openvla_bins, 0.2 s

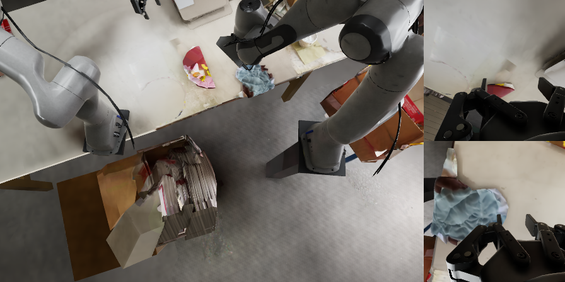R 125 -366 1197, 0 24 97, -65 -74 18, 46. L -251 -555 1138, 24 48 84, 49 -81 32, 88. Camera 1147, 0 -22 -98

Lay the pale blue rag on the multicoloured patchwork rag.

143 127 133 128 134 156 131 128 128 128 128 128 128 255
